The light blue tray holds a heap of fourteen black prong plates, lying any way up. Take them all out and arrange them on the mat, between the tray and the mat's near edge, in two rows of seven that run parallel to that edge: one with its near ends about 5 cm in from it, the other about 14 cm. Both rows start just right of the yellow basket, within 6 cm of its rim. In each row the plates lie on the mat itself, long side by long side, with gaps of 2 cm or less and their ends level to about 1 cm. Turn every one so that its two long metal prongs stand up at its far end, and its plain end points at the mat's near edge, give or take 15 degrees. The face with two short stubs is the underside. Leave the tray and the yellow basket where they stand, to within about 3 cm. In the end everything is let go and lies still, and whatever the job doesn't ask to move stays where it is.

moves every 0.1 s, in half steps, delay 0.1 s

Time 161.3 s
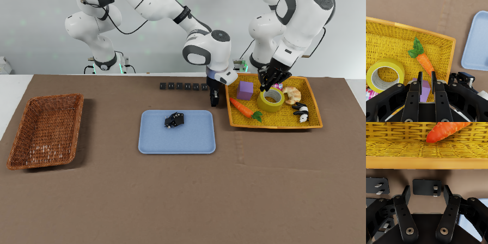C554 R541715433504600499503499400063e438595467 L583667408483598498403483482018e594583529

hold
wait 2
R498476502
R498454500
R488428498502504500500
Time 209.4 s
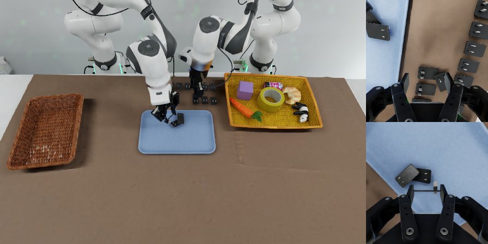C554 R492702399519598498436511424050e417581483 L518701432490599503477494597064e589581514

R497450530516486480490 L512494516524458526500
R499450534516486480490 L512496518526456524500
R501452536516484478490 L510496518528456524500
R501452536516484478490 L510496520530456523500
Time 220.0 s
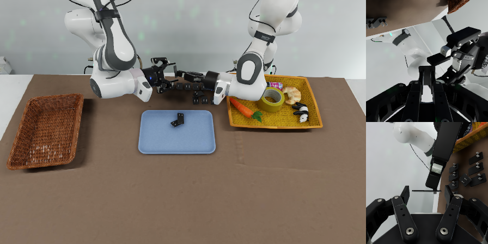C554 R498673438576530558517577439066e410579487 L499674437407507535468442425015e603581484

R447480465482494502500 L542504487484508478490
R449478469470488501500 L542510489481512468490
R450478475458482501500 L540510489479514462490
R450478481452478501500 L534512489477516460490
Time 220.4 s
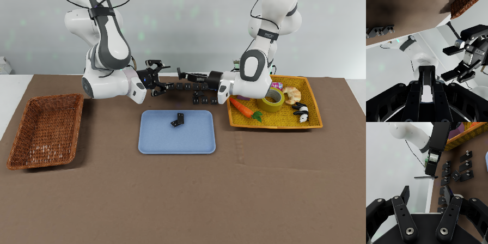C554 R493673433574535557516573434066e410579486 L503675436408515536462440430015e603580488

R450480481448476503500 L530514487477516460490
R450484481446476503500 L524520488477516460490
R448486479444474503500 L518526490477516460490
R448490479446472505500 L512528492479518460490
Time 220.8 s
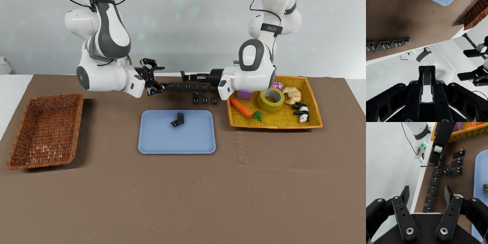C554 R488671429567549556524557421066e409578490 L508678435416537539446440441015e601579495

R448492479446470505500 L510530492479518460490
R450492479448468505500 L508528490479518460490
R452494481450468507500 L506528490479518462490
R452494481452466509500 L504528490479518462490
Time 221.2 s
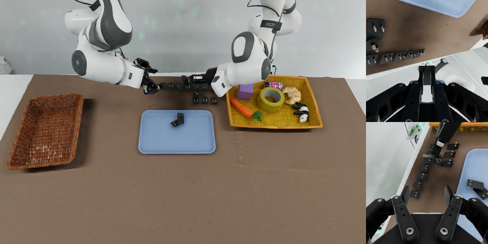C554 R481671423557566549536534413066e409578495 L510684434430559540429446455015e599579499

R454496483452464509500 L504528492479518462490
R454496483454462509500 L502528490481520462490
R454496483456460511500 L500526490481520462490
R452496483458458511500 L498526488483520464490
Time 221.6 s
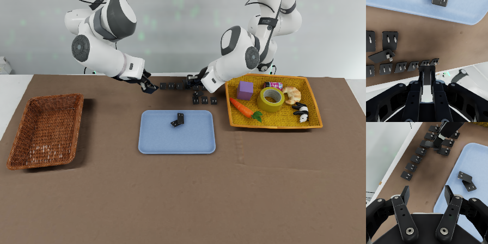C554 R475671419545579542549517415066e409577499 L511690435447576537415457468015e598579500

R454496481458458513500 L494528486483520464490
R454496481460456513500 L492530486485520466490
R454496483462456515500 L488532484487520466490
R452496483464454515500 L486532484489520468490
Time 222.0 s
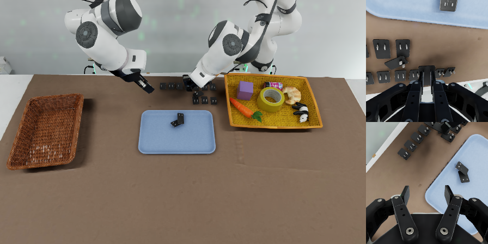C554 R469672415532589533565505424066e409577501 L513694435469590532405474482015e597579499

R452496483466454517500 L482532482491520470490
R452496483468452517500 L480532482492520472490
R452494483470452519500 L480534482492518474490
R450494483472452520500 L480536482496514480490
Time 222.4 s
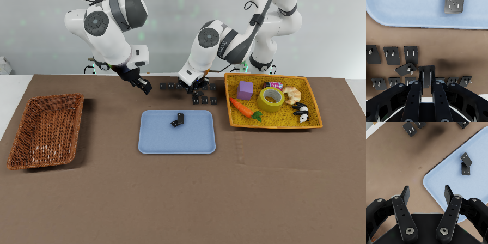C554 R464672411519595525579500438066e409577503 L513698435488596526401490493015e597580494

R450494483472452522500 L480538484498510484490
R450494483474450524500 L484528484502506490490
R450496483476450524500 L486518482504502494490
R448498485478450526500 L490510480
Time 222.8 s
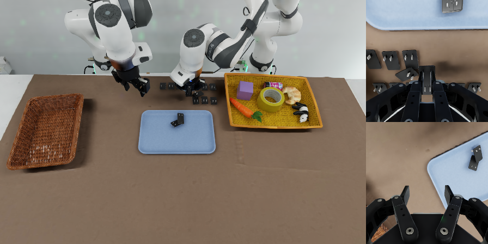C554 R459672406504599514591502458066e409577505 L512702435500597523400500500015e597582485

R446498485480450528500 L492506478
R444500487482452528500 L494504480
R444500489481452530500 L494504482
R446500491485454530500 L494516486
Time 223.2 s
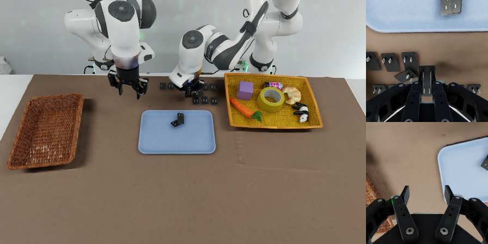C554 R454672401489599503597511480066e410577505 L512703435500597523400500500015e597583483

R450500495488458528500 L494528492
R454498499490464524500 L496534498
R462496503494474516500 L494526500
R464496507494480514500 L494522498
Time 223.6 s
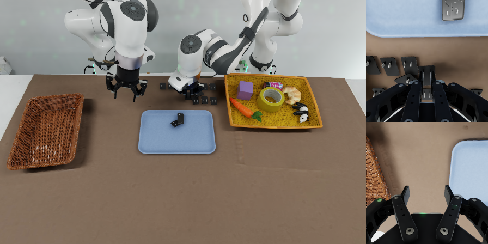C554 R449673398476597493597524500066e410577505 L512706433502597525400502500015e597584478

R466494507496484512500 L494518496
R466494507494484512500e486500526 L494520496
R466494507496484514500e486500526 L494522496
R468496507496482512500 L494524498
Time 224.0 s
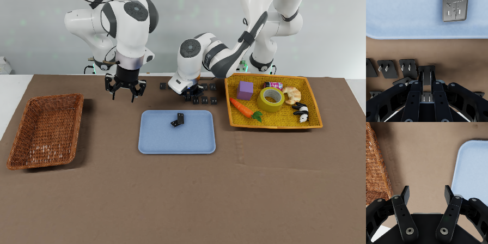C554 R447673397472595490596529506066e410577505 L512708433502597525400502500015e597586475

R470498509496486510500 L496520498
R472498510498490506500 L496514498
R472496512498492506500 L498510498
R472496512498494504500 L498506498
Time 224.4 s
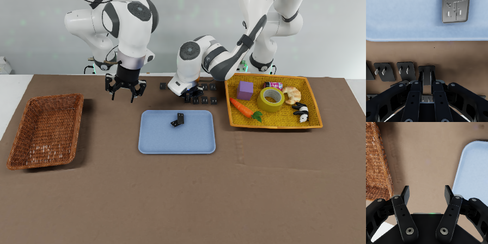C554 R447673396469594488594532509066e410577506 L511711433502597526400502500015e597586473

R474496512498494504500 L498504496
R478496512 L498504496
R484494510 L500504498
R492496506 L502504500
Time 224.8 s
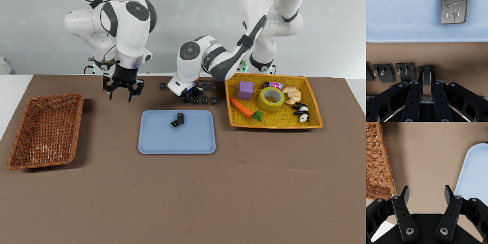C554 R444673397468594487594533511066e409577507 L511711433501597525400501500015e597587473

R498498502 L504504502
L504504502
R502502496 L504502502
R502502496
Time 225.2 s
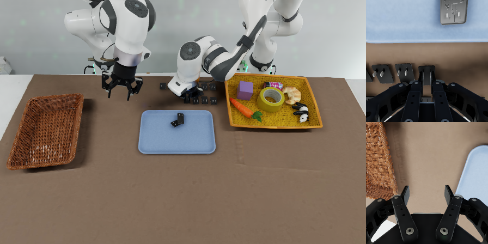C554 R443672398468594486593534512066e408577510 L511711433501597525400501500015e597587473

R502502496
R502502496
R502502496
R502502496
R502502496
R502502496
R502502496
R502502496
R502502496502500500482 L502498498498500500514
R502502496502500500482 L502498498498500500513
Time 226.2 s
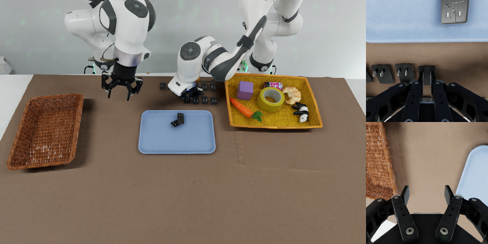C554 R443672398468594486593534512066e408577510 L511712433501597525400501500015e597587473

R502500496500500500482 L502498498498500500513
R502498496 L502498500500500500505
R502496498
hold
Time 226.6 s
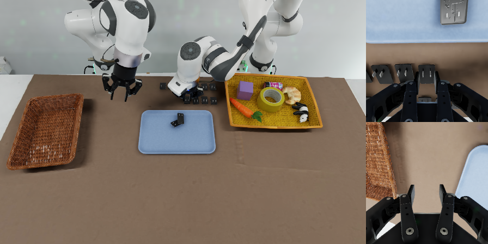C554 R443673398468594486594533512048e409577509 L511711433500597525400500500028e597587473

hold
hold
hold
hold
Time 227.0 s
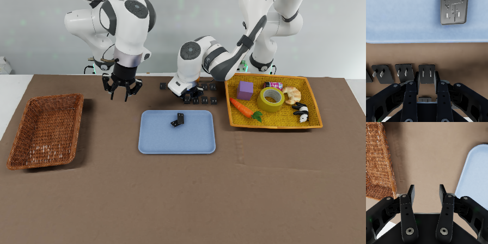C554 R444672397468594486594533512048e409577509 L511711433501597524400501500028e597586473

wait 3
L500478498
L500456496
L502432494500500502500
L502410492498502504500
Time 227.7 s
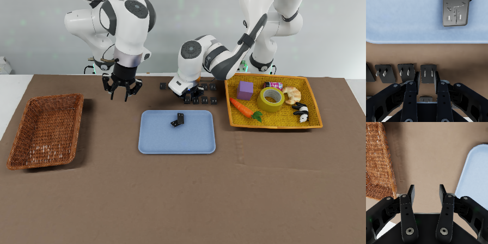C554 R444672397468594486594533512048e409577509 L511710432501597524400501499028e597586474

L522406486494502506500
L540410483492502506500
L556420483492502506500
R514506504e494498486 L572436483490502506500
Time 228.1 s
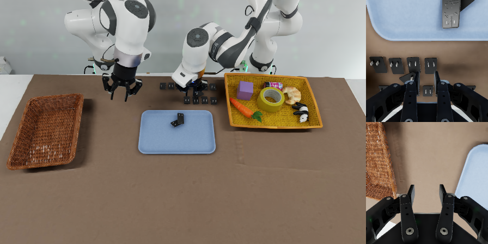C554 R444672397468594486594533512048e408577509 L514697429498598521400498498028e597582487

R528512504e496498480 L582448483488502506500
R542516507 L588454482488502508500
R534514505 L564468491492502506500
R546518503 L564470493492502506500
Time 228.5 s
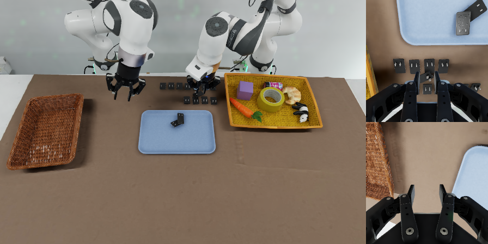C554 R446673398468594485593534513048e408577508 L524690425495599516400495498028e597579502

R562520503 L564472493494502506500
R578524505 L574470487494502508500
R564520503 L556476493496502506500
R568522503 L558476495494502508500
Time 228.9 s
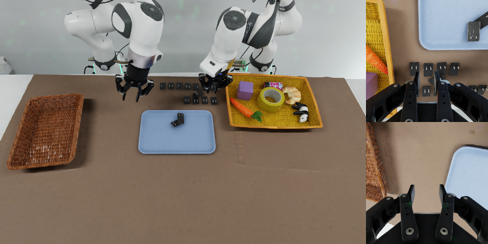C554 R455676400468594485593534513048e410577504 L536685421492599510400493497028e596579514

R572522503 L560476495494502508500
R584524507 L572474491492502510500
R592526510 L580472487492502510500
R594528510 L582470487490502510500
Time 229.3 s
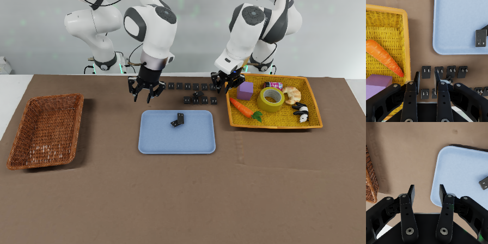C554 R466679401469594485593533513048e413578499 L547681418489599505401489497028e597580521

R594528508 L582472487490502510500
R594530508 L570474489492502508500
R596534508 L560476491494504508500
R592534508 L550480493494504508500
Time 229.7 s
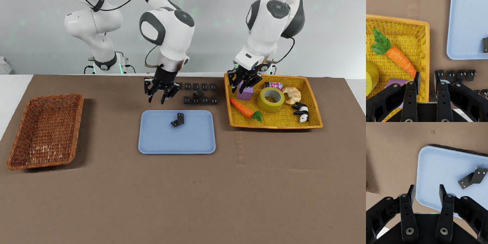C554 R479683403469594485593533513048e417579491 L561677414486599499401486497028e598582527

R592538508 L528488498498504506500
R592540508 L512494504500504506500e508500508
R590540508 L498498508e508500502
R586550506502506500500 L492500510502504504500
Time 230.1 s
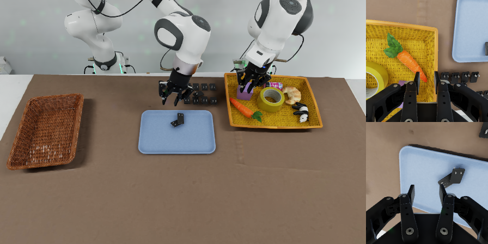C554 R491688405469594485593533513048e422582483 L566675412484599496401484497028e598582530

R582560503502506500500 L488502510502506504500
R572560503 L488502510502506502500
R548566499 L490502508
R526566494 L494502506
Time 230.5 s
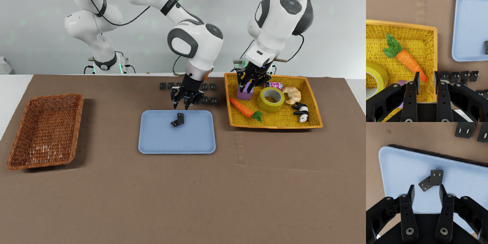C554 R503696406469594485593533513048e428587474 L566675413484599497401484498028e599582530

R512550494 L496500504
R510530494
R510514494
R510504494
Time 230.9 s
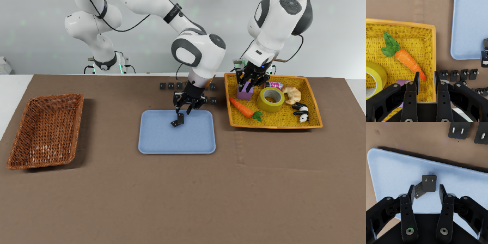C554 R504703406467594487593535513048e431590470 L565675413483599497401483499028e599582530

R508502494
R508504494
R506504496
R500516496
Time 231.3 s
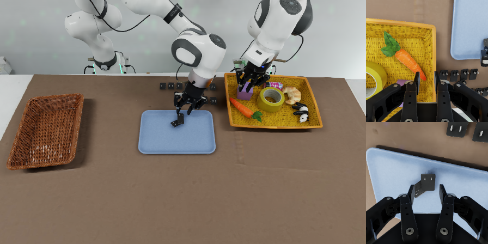C554 R505703406468594487593534512048e431590469 L565675414483599497401483499028e599582530

R496526496
R492532498
R490534500
R488530502
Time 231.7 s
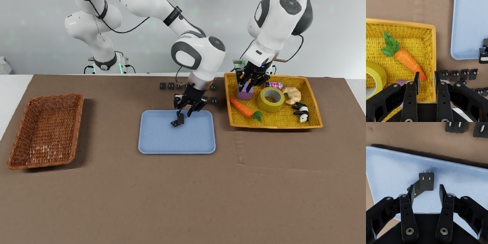C554 R505705405468594486594533511048e432591469 L565675414483599497401483499028e599582530

R488522504
R488518504
R488516506
R486518506
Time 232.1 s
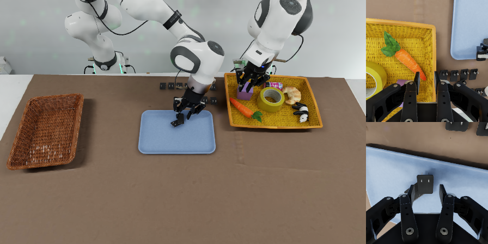C554 R504709404468594487594533511048e432592467 L565675414483599497401483499028e599582530

R486520506
R488516506
R490512506
R492508506
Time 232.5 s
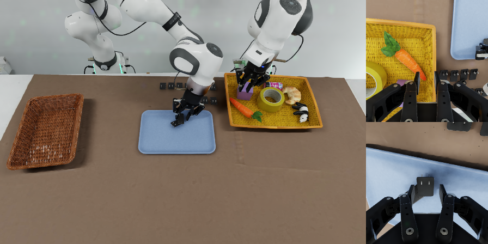C554 R504711404468594487594533511048e432592467 L565675413483599497401483499028e599582530

R492504506
R492504504
R494500502
R494498502
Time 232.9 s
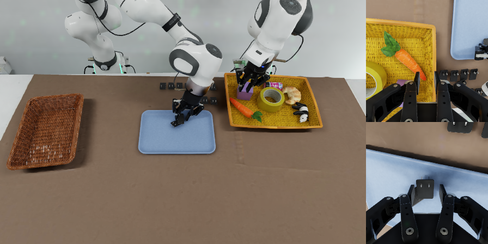C554 R503712404468594487594533511048e432592466 L565675413483599497401483499028e599582530

R496496500
R496496500
R496496502
R496496502
R496496502
R496496500
R498496500
hold
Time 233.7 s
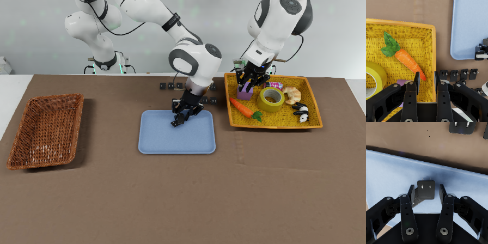C554 R503712404468594487594533511048e432592467 L565674413483599497401483499028e599582530

hold
hold
hold
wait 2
R500500500502500500460 L496502502500502504540
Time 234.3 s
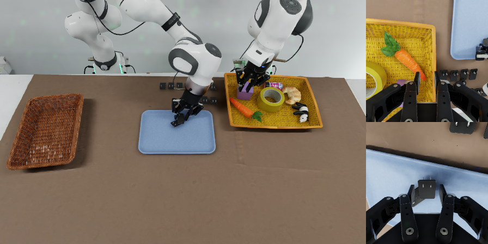C554 R503712404468594486594533511048e432592467 L565674413483599497401483499028e599582530

R500500500502500500460 L492500502500504506540
R500500500502500500460 L488500504500508508540
R500500500502500500468 L486500506500510508535
R504478502502500500471 L484502508500514512523
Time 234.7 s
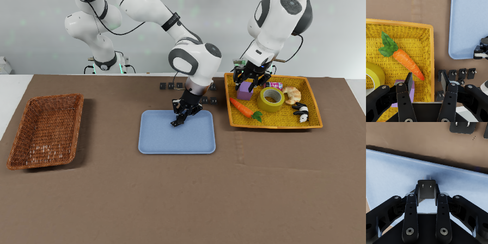C554 R503712404468594486594533511029e432592467 L564674414481598498402481500059e599582530

R508456504502500500471 L482502510500514514511
R510448506500508496471 L480502510500516516500
R510446510502516490490 L480506512500518516500
R508454512502528484490 L478508514500518516500
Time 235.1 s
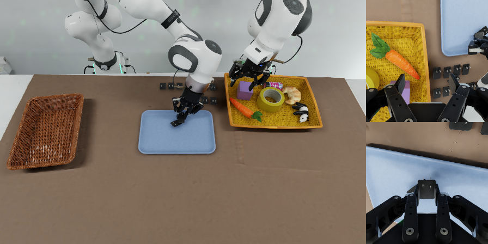C554 R503708404470594485594532509029e431591469 L561673415475597498403475506077e600582531

R506464514502538478490 L478510514498518516500
R504474514502544474490 L478512514498518516500
R504480516502546472490 L478512514498518516500
R502482520502548472490 L478512512498518518500
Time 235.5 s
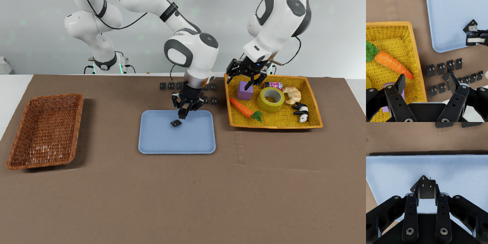C554 R505702404478597490597521492029e428588472 L557673416468595500406468515077e602582531

R502480522504548472490 L478512510496518518500
R500478524504548472490 L478512510496518518500
R500478524506548474490 L478512510496518518500
R498478524508550474490 L478514508496516518500
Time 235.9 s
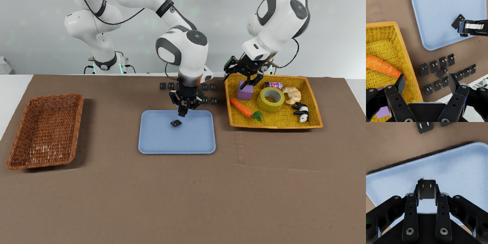C554 R505699406490599496595508468029e424585476 L553672419460592502411461523077e604582531

R500478524508550474490 L478514508494516516500
R500480522510550476490 L478514506494516516500
R498480522510550476490 L478514506494516516500
R498480522512548476490 L478516504494516518500
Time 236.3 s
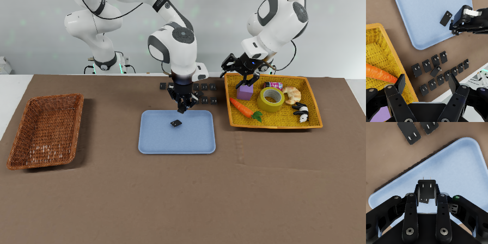C554 R505697408501600500586499448029e421583480 L549672420454589504416455530077e606582531

R498478522514548476490 L478516504494514518500
R498478522516548478490 L478518504492514518500
R500478522516550478490 L478518502492514518500
R502478522518550480490 L478518502492514516500
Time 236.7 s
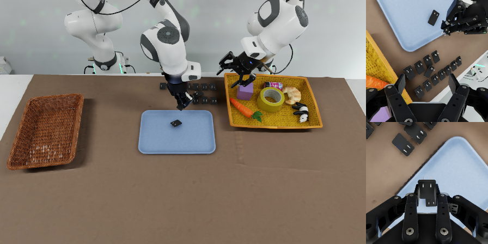C554 R505694410515599507568495427029e419581485 L545671422445584506424448539077e608581531

R502480524520548480490 L478518502492514516500
R502478524522548480490 L478516502492512516500
R502478524522546480490 L478518502492512518500
R500478522524546480490 L480518502490512518500
